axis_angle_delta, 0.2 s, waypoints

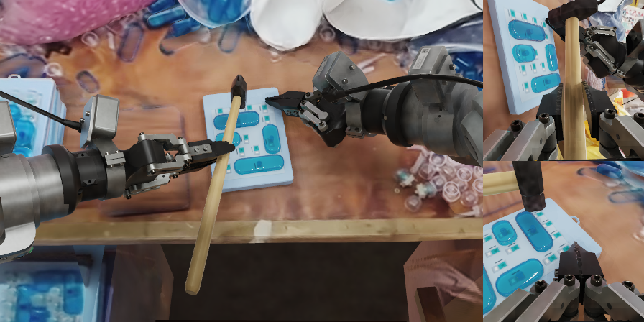R 711 -18 18, 40 76 -52, 89 -47 0, 0. L 615 40 71, 37 -83 -42, -2 -46 89, 16. Camera 302 9 708, 43 1 -90, 0 -100 -1

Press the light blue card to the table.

right position: 0.0 -0.2 -0.2; rotation: -0.72 0.60 -0.34 0.5
left position: -0.5 -1.0 -2.6; rotation: 0.08 0.24 -0.97 0.8; gripper: 0.0
